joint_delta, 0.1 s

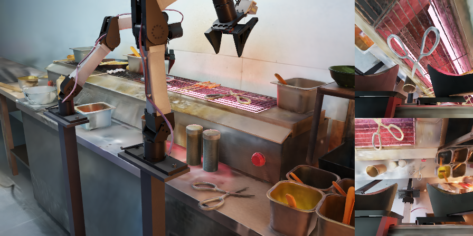R joints -12 85 111 -88 -5 -9, 267 -337 439, 47 -1 -88, -2 -100 0, 87. L joints -12 134 139 -88 -23 -64, 455 235 274, 19 36 -91, 81 -58 -6, 86. Camera -578 -1022 575, 64 70 -32, 74 -68 0

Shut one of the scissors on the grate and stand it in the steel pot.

L555521513517542473501
